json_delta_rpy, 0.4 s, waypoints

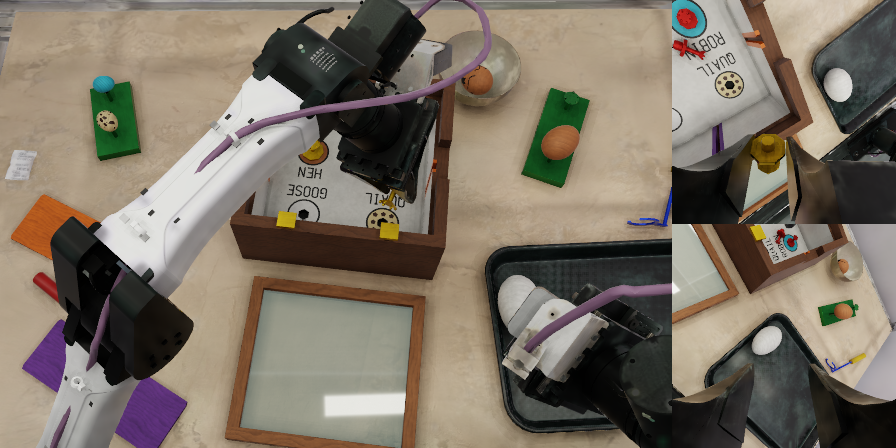R 161 -213 237, 72 38 -58, 68 -54 49, 52. L 347 -71 174, 14 -47 -87, -50 -79 35, 30. Camera 0 2 855, 40 0 -92, -1 -100 0

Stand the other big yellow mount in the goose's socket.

{"right": {"position": {"x": -31.7, "y": 14.3, "z": -6.3}, "rotation": {"roll": -17.5, "pitch": -5.1, "yaw": 14.8}, "grip": 0.59}, "left": {"position": {"x": -103.3, "y": -22.8, "z": 23.9}, "rotation": {"roll": -7.1, "pitch": 22.5, "yaw": 2.0}, "grip": 0.21}}
